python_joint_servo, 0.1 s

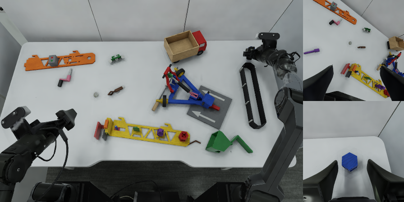R joints -16 139 -102 42 17 -53, 597 -443 45, 71 0 -71, -1 -100 -1, 54. L joints -4 36 -37 -5 51 -34, 197 272 259, 69 -11 -72, 34 -83 45, 90. Camera 2 -3 847, 40 2 -92, 1 -100 -2
right.servo_j([-0.288, 2.432, -1.775, 0.733, 0.300, -0.929])
right.gripper.move(0.054)
left.servo_j([-0.065, 0.623, -0.647, -0.081, 0.886, -0.602])
left.gripper.move(0.090)

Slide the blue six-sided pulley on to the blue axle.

right.servo_j([-0.278, 2.463, -1.816, 0.707, 0.307, -0.911])
right.gripper.move(0.055)
